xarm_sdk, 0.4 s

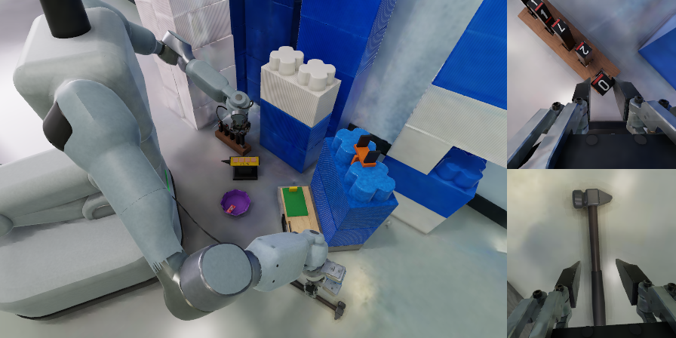R 434 -525 76, 16 -21 -96, -80 -59 0, 43. L 421 235 140, 13 35 -93, 94 -33 0, 25. Camera 160 -642 1022, 21 58 -79, 94 -35 0
right.set_servo_cartesian([433.7, -524.6, 76.0, 180.0, -15.3, -53.6])
right.set_gripper_position(364)
left.set_servo_cartesian([420.6, 235.4, 139.9, 179.8, -22.1, 70.9])
left.set_gripper_position(208)

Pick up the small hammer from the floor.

right.set_servo_cartesian([433.5, -524.8, 76.1, 179.9, -15.4, -53.6])
right.set_gripper_position(375)
left.set_servo_cartesian([431.1, 245.8, 121.5, 179.8, -22.2, 71.1])
left.set_gripper_position(0)
